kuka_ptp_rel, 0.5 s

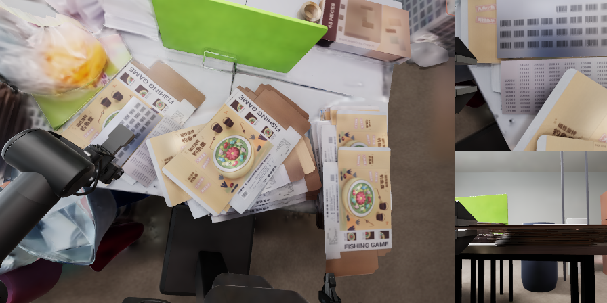R joints 55 -34 8 -55 -117 14 95, -35 -451 40, 100 9 4, 4 2 -100, 4. L joints 81 91 81 -118 83 86 -5, 295 442 197, 0 0 -100, -48 -88 0, 24. Camera 298 197 939, 15 -15 -98, 13 -98 17

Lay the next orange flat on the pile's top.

R: PTP_REL {A1 0.48, A2 0.36, A3 -0.23, A4 -0.79, A5 -0.27, A6 -0.07, A7 -0.27}
R: GRIP(34.2)
L: GRIP(25.5)
